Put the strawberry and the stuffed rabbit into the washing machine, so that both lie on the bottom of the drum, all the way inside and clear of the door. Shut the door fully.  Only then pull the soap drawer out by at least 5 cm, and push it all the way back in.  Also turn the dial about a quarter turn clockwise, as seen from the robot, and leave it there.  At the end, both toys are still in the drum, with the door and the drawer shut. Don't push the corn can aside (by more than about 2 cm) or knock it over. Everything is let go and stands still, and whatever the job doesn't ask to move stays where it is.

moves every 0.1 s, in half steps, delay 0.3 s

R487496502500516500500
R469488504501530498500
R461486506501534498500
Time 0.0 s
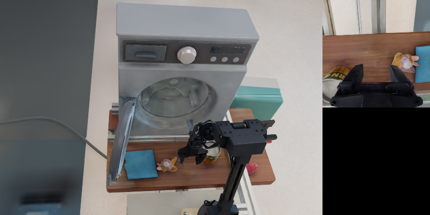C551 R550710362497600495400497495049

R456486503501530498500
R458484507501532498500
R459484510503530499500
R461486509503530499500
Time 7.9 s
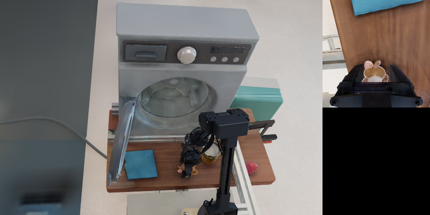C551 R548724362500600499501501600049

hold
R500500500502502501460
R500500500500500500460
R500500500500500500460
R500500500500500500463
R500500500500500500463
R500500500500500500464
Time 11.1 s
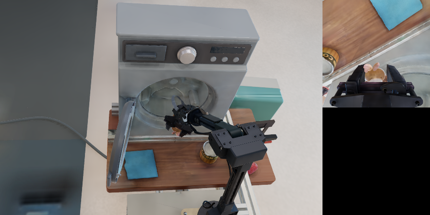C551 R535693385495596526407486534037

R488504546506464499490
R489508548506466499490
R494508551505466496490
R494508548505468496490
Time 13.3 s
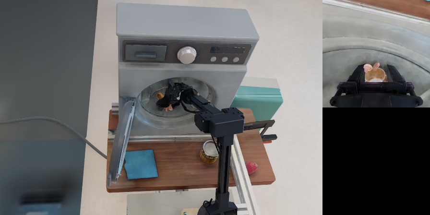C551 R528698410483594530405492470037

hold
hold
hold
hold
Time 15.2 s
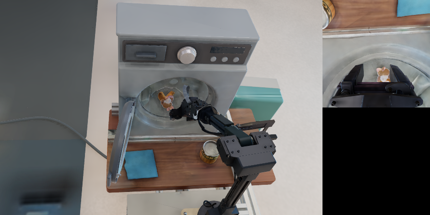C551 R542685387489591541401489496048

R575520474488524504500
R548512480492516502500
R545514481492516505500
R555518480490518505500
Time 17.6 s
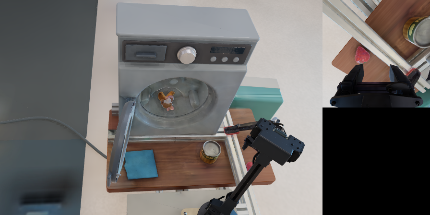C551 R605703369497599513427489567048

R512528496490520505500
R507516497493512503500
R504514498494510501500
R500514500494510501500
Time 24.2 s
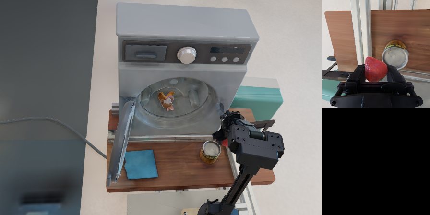C551 R577695376524596515405527485038

R433484517501460487490
R432484519501460487490
R435484521502460485490
R437484529504460486490
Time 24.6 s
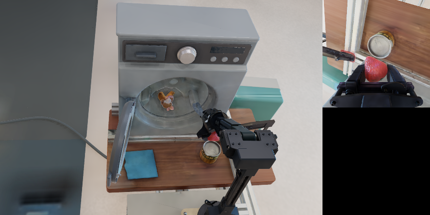C551 R564694379526594523415534460038

R447488536501460487490
R455490542501460487490
R466498547501460484490
R472502553501460484490
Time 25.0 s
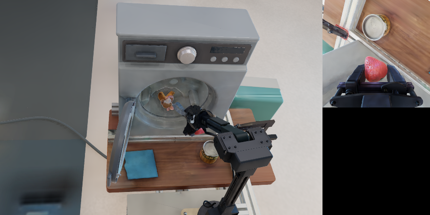C551 R553690384526591532428541444038

R479506560501462487490
R483506565501462487490
R492504542501478491490
R496504537501482491490
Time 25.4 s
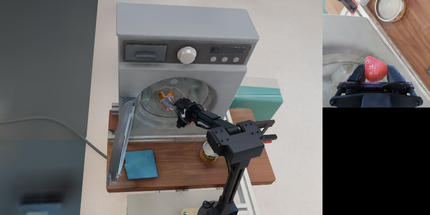C551 R546690394524588540452547426038

R495504542502476489490
R494502543503478492490
R499502528501486494490
R501508522500492496490
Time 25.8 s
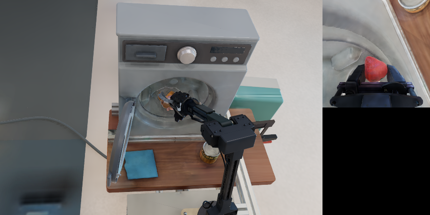C551 R543691401522587544466549420038

R503512521500494496490
R504512519500494496490
R506508518500494496490
R506508518
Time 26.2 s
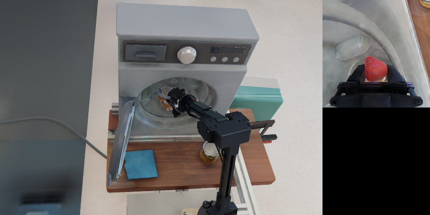C551 R541692407520586547476551417038

R506508518500496496490
R506508518500494496490
R506506513500496496490
R509502508
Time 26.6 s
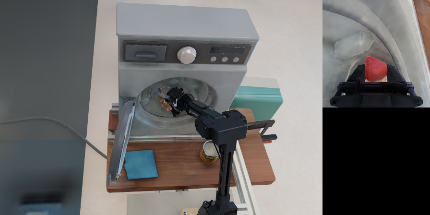C551 R540694409520586547479551417038

R508500505
R508498505
R507498504
R508498505
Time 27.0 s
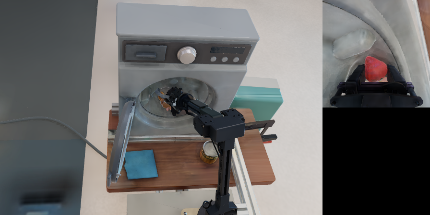C551 R540695410519586547480551416038

R505500503
R504502500
R502498501
hold
R500502500500498500514
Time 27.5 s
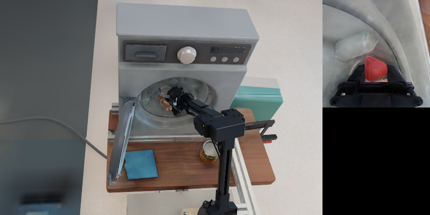C551 R541695411520585548481551416038

R500500500500500500512
R500500500500500500510
R498500499
hold
hold
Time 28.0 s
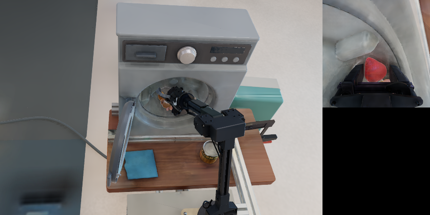C551 R541695411520585548481552416047

hold
R494474482
R488446467
R493446446496496502500
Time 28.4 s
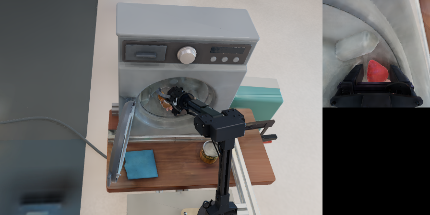C551 R541695411520585548481551416048

R499450433495496504500
R503464427492496505500
R503466427491494504500
R501464427491496504500
R501460427491496504500
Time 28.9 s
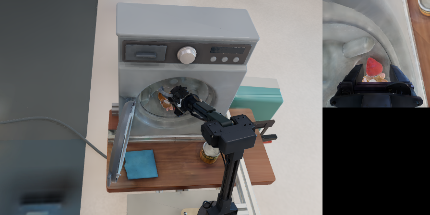C551 R542685401519587546483549414048

R483440426488492504500
R469424424488492504500
R450408441490490505500
R440404453490490508500
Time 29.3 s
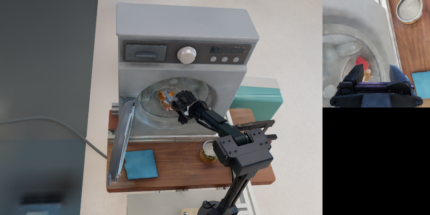C551 R543677387517591538485541410048

R433402460492490509500
R433400460491488506500
R428404460489488507500
R426406461490488508500
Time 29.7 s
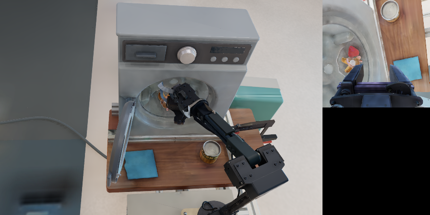C551 R534661377514595529488531406048

R414422461489488507500
R404436461487490506500
R403466470485492505500
R410486477488490504500
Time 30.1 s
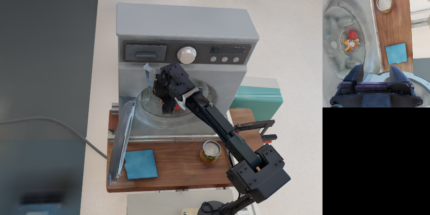C551 R521641369508597525494525403048

R419494478488492504500
R448498484492496502500
R447502486492496502500
R434504485490496501500
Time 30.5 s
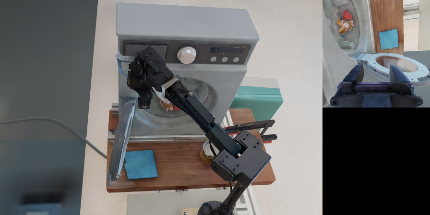C551 R504635365505598517498517401048

R420506481489494503500
R444508484492494502500
R453524485491494504500
R452536487489494503500
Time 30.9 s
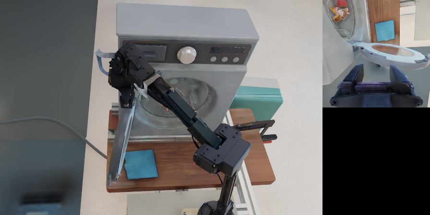C551 R495635364504599513500513401048

R452538487489494503500
R467526489492496502500
R484524492494498501500
R493526493493498503500
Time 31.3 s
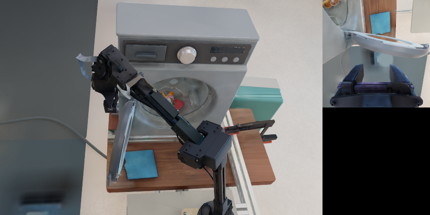C551 R486640362503600507504507400048

R495528492493498503500
R501526494
R500522493
R499518494494500501500
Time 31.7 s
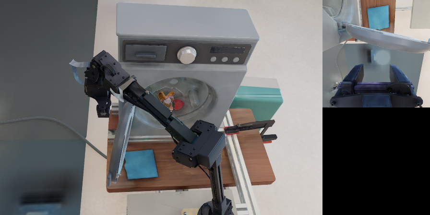C551 R482646362502600503506503400048

R499514494
R500514493496498502500
R500516493
R500510493
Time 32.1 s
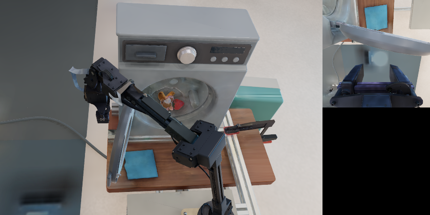C551 R482650362502600501507501400048

R500500493
R499496494
R500496493
R500498493
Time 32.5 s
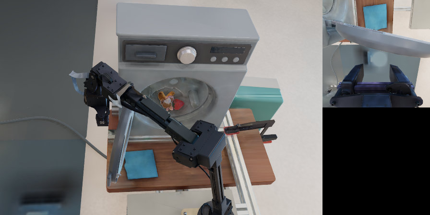C551 R481653361502600501507500400048

R501496494
hold
hold
hold
hold
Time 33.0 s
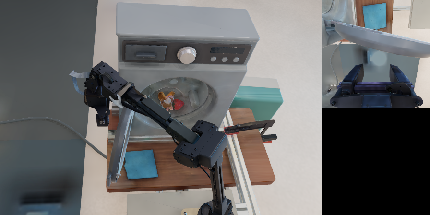C551 R482652361502600500507500400048

R526500488
R554502477504500500500
R557498477
R561496477507500500500
R568500474510500499500
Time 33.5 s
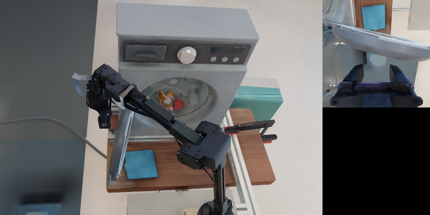C551 R486653358501600500508500400048

R561500477508502498500
R564500488514502500500
R573504496522502499500
R569504496519504500500
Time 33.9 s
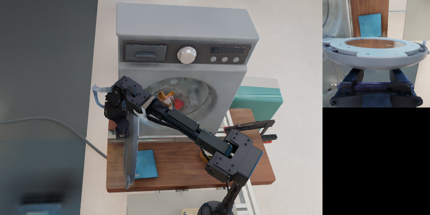C551 R497653352499600504509504400048

R567504513523504500500
R569506529529502502500
R565504529524504499500
R563504539524506499500
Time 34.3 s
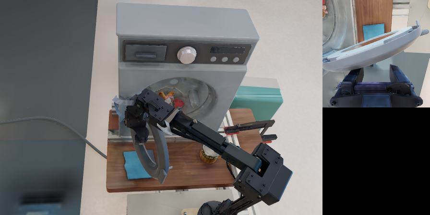C551 R508654352497598519509519402048

R561506550528504501500
R555506544523506500500
R552502553522506499500
R545500564525502501500
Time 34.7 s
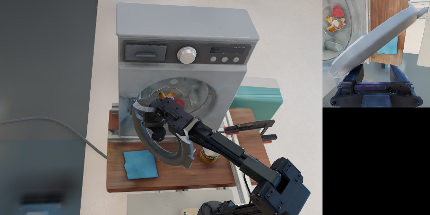C551 R517655357495594534509534406048

R541500559522506499500
R534502552517506499500
R525502546515504498500
R521504542513504498500
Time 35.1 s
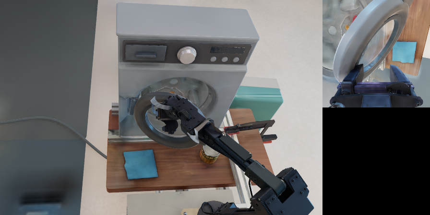C551 R526656369494586550507550414048

R516504531508502498500
R514508527505502496500
R510506525505502496500
R510506522
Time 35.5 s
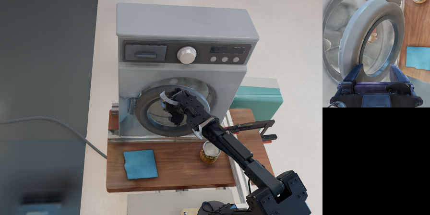C551 R529654376492580559505559420048

R508504521504502498500
R508504521506502499500
R508504521507500497500
R508504521
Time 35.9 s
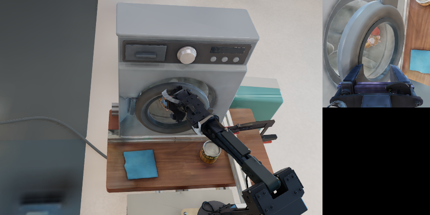C551 R530655379493579560505561421048

R507502516
R506502513
R507498511
R507498511
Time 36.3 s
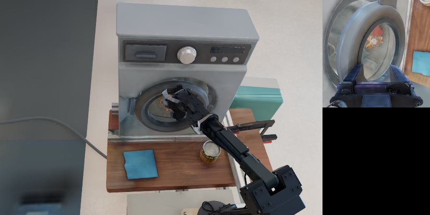C551 R530657381493578562506562422048

R505498510
R507498511
R505498510
R505496508
